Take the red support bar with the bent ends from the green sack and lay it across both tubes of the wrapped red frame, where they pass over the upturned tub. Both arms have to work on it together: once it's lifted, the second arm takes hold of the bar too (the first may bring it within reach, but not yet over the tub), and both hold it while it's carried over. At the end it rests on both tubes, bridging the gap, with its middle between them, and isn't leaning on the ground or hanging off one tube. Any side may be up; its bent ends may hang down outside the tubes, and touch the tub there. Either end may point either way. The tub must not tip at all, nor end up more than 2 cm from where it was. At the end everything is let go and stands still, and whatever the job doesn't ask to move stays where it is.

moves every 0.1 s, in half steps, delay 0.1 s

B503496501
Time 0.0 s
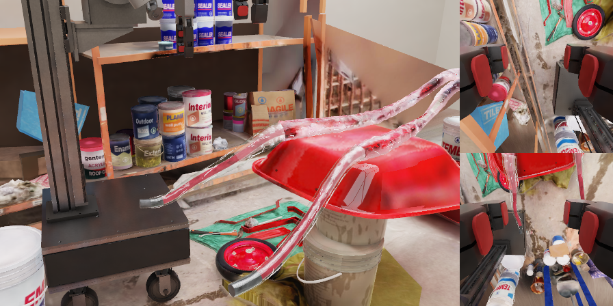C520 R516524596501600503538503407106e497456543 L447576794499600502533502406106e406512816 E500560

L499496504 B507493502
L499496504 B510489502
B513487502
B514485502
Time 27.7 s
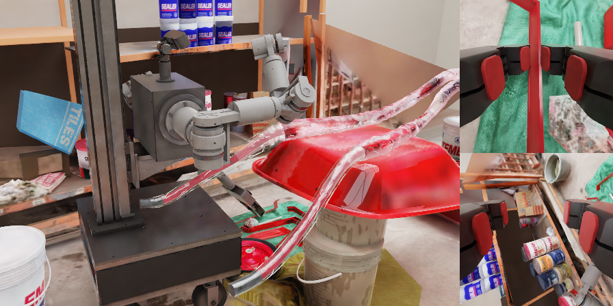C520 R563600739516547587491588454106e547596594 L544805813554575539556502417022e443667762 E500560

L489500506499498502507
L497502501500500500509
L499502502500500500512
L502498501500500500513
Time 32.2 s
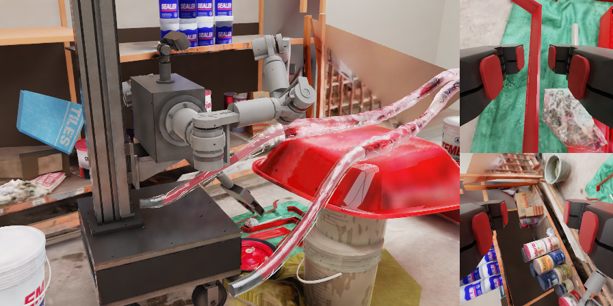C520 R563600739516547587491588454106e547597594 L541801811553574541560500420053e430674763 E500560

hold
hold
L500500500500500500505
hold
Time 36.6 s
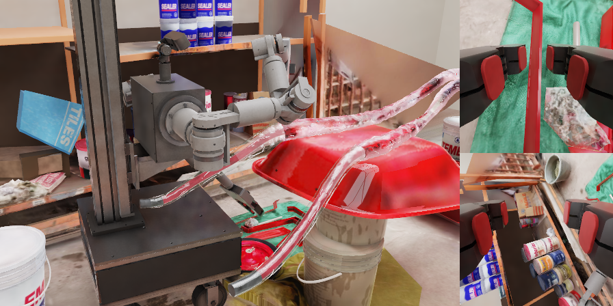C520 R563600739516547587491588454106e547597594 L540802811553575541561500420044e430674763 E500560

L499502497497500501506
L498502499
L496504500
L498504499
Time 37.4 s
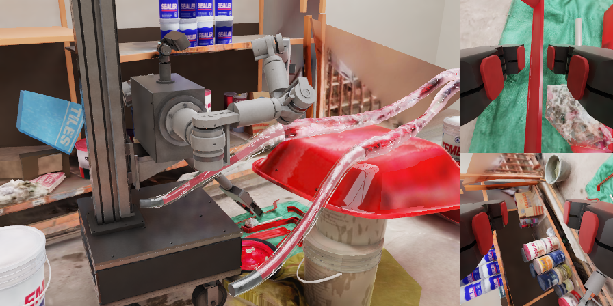C520 R563600739516547587491588454106e547597594 L539804810553575540561500420046e430674763 E500560

L500504500500500500505
L500504500
L501506498
L500504500
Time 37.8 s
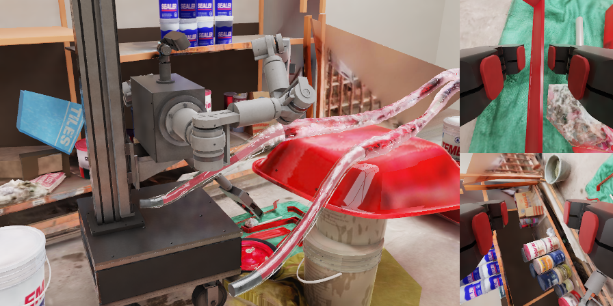C520 R563600739516547587491588454106e547597594 L539805811553575540560500420050e431674762 E500560

L501504498
L501506498
L500500500500500500500
L500500500500500500500
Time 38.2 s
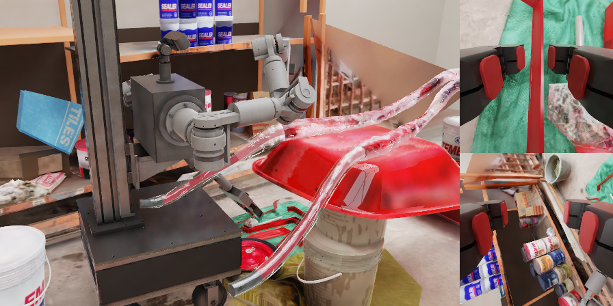C520 R563600739516547587491588454106e547597594 L539804810553574540559501419046e431674762 E500560

L501500498500500500505
L499500497
hold
L499498502500500500479
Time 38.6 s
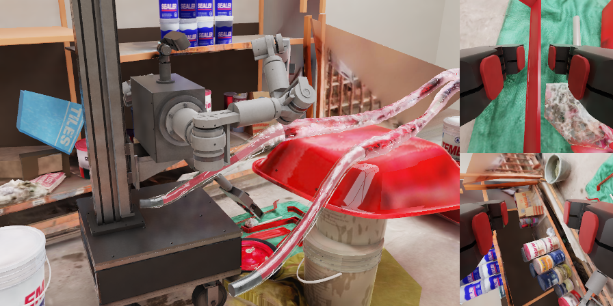C520 R563600739516547587491588454106e547597594 L540804809554574540559501419051e431674762 E500560

L499496502500500500477
L498500499500500500490
L498504499500500500492
L500504500500500500496
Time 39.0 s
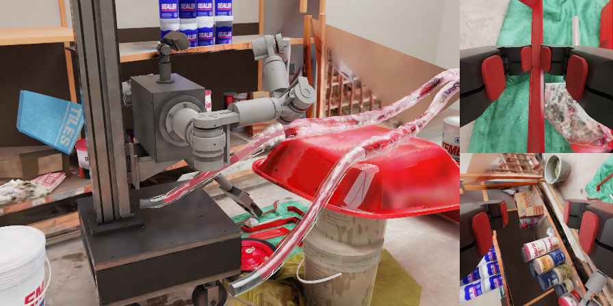C520 R563600739516547587491588454106e547597594 L540804809554574540559501419013e430674762 E500560

L500504500
L500506500500500500496
L503506499
L502506501
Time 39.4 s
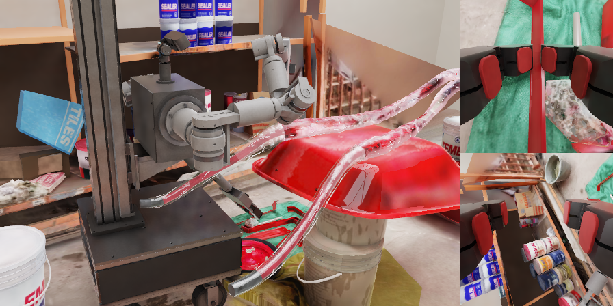C520 R563600739516547587491588454106e547597594 L539806809553575540559501419003e431674761 E500560

L500506500
hold
hold
L503460503
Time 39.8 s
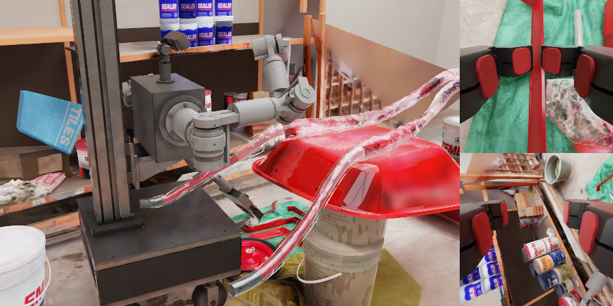C520 R563600739516547587491588454106e547597594 L539807809553575540559501419002e432674761 E500560

L500456500
L487448499
L492416503
L490406502
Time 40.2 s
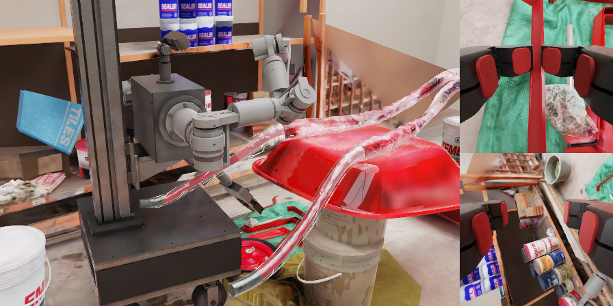C520 R563600738517547587491588454106e547597594 L540795808554575539558501419002e423674767 E500560

L493446506
L494492504
hold
hold
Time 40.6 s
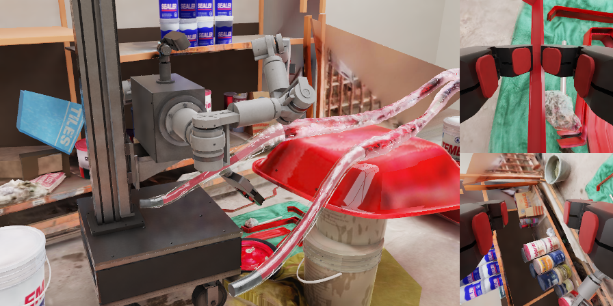C520 R563600738516547587491588454106e547597594 L540785809553575540559500419002e419672773 E500560

hold
hold
hold
L504454502
L505408502
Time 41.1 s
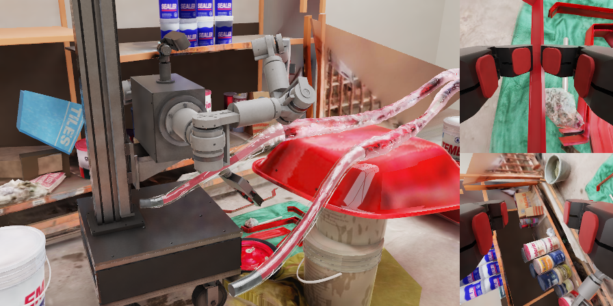C520 R563600738516547587491588454106e547597594 L539784809553575539559501419002e418672774 E500560

L508396506
L510400507500502500498
L519398502500506500498
L525400498500508500498
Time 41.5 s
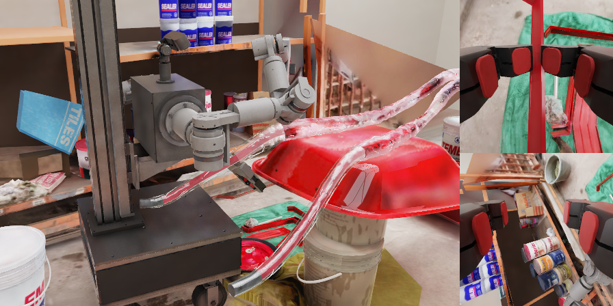C520 R563600738516547587491588454106e547597594 L542762809554575539558501418002e417665783 E500560

L530402496500510500498e514468528
L534402493500512500498e518468523
L535402490500514500498
L539402487500514500498
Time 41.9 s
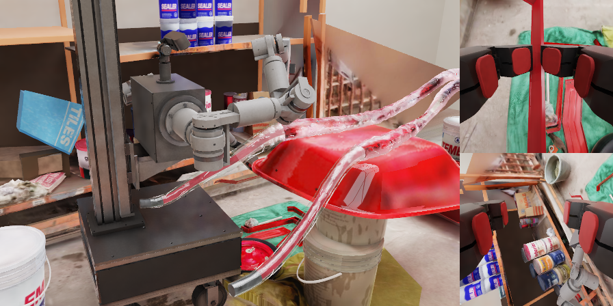C520 R563600738516547587491588454106e547597594 L549740808557575534550501414002e420657790 E500560

L539404482500516500498
L537404477500518500498
L534404474500518500498
L532404468500520500498
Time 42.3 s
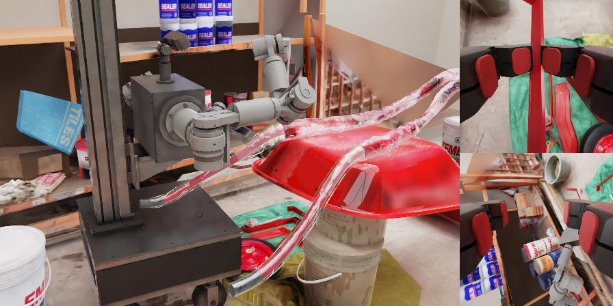C520 R563600739516547587491588454106e547597594 L557720804561575527539501408002e425646796 E500560

L527404464500520500498
L523404460500520500498
L518404455500522500498
L513406451500522500498
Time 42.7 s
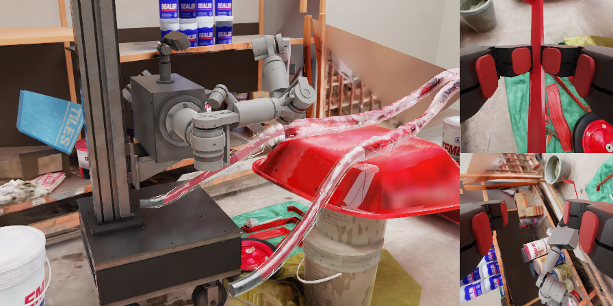C520 R563600739516547587491588454106e547597594 L563697794564575516522501403002e430634801 E500560

L508408449498520499498e518454508
L502408446498520499498
L497408444500520500498
L493410442500520500498
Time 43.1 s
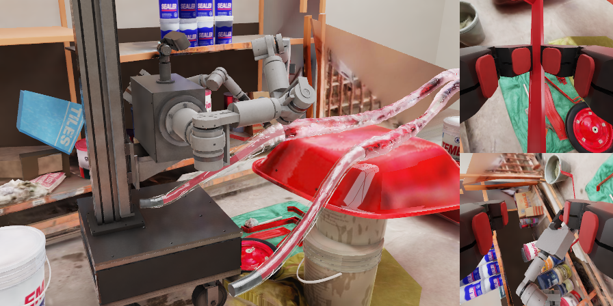C520 R563600739516547587491588454106e547597594 L563679785566575507510500400002e433624803 E500560

L491410443500518500498
L487410441500518500498
L484410442500518500498
L483410446500516500498
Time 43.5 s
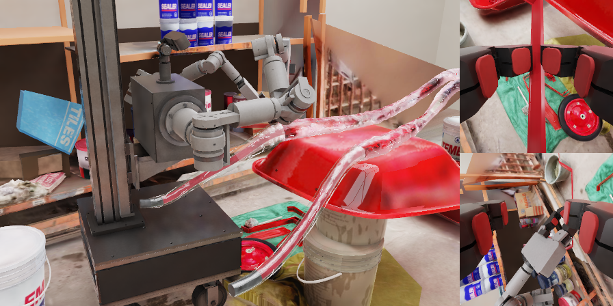C520 R563600739516547587491588454106e547597594 L561660773566575497495501400002e437613803 E500560

L482408448500516500498e537468482
L479408449500516500498e544474476
L478408451498514499498
L480404456498512499498
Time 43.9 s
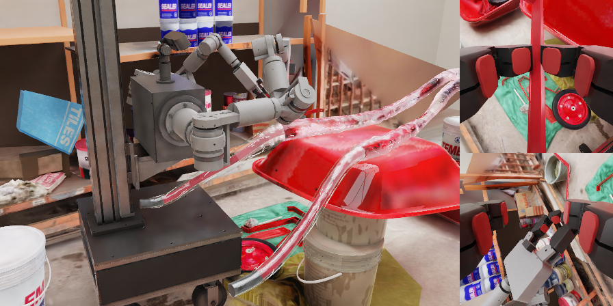C520 R563600739516547587491588454106e547597594 L557640762566575490484501401002e446606798 E500560

L483400464500510500498e660528355
L484406467500508496498e657524338
L485452475498504504498e575482409
R497498501 L491444485498504499498
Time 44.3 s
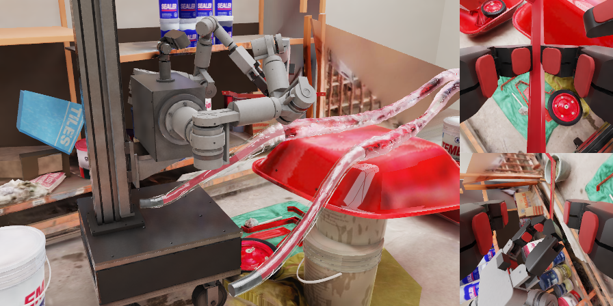C520 R563600738516547587491588454106e548596594 L555621755566574485477501403002e466605779 E500560

L498450495499502502498
R498506499 L499440493500502496498
R496512500 L498448495501502503498
R498516499 L499478497501500507498
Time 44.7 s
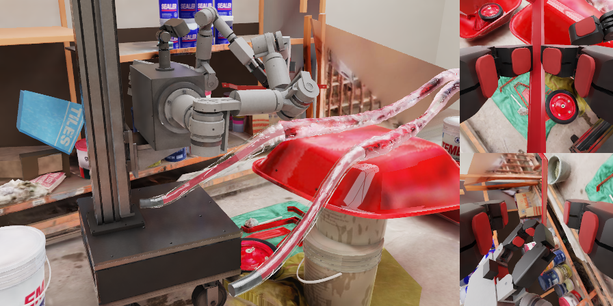C520 R563598738517547587491588454106e549593592 L554610753567573484476500403002e469596776 E500560

R498518499 L500494500501500507498
R498520499 Le498504504
R497520501 Le496510505
R497516501 Le498512504
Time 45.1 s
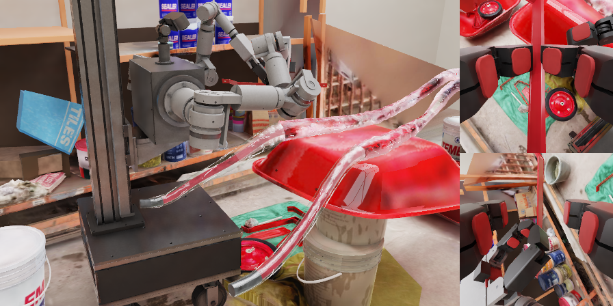C520 R564599738517547587490588454106e549592591 L554608753564575484476500403002e469591776 E500560

R498512499 Le499514502
R500506500 Le498514504
R500504500 Le498514504
Le499514502
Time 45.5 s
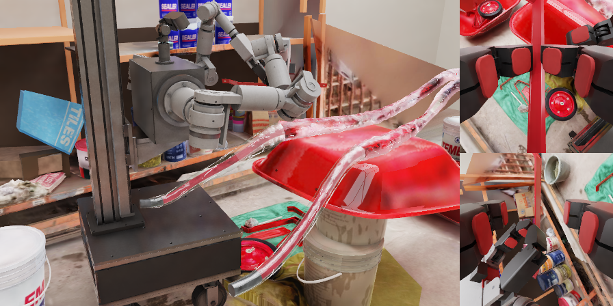C520 R563600738517547587490588454106e549593590 L554608753564575484476500403002e469591776 E500560

Le499514502
Le498516504
Le498516504
E500392
E500392
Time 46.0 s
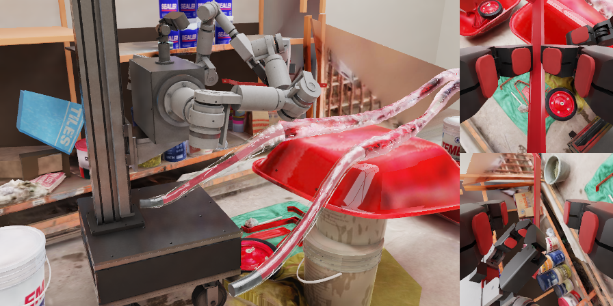C520 R563600738517547587490588454106e549593590 L554608753564575484476500403002e469591776 E500557

E500439
E500486
hold
hold
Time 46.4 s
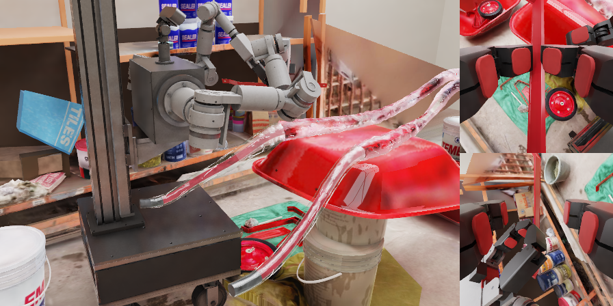C520 R563600738517547587490588454106e549593591 L554608753564575484476500403002e469591776 E500538

R502506510500500500468
R504512519500500500468
R507514523
R504512526500500500510
R505512524
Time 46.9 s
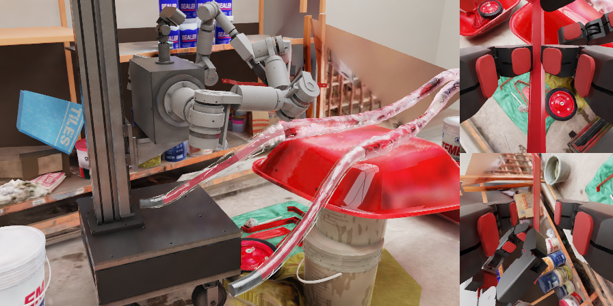C520 R565602741517547587490588454078e548594592 L554608753564575484476500403002e469591776 E500538

R505512524
R503512523
R503512519500500500506e499490502
R503510517e500488500
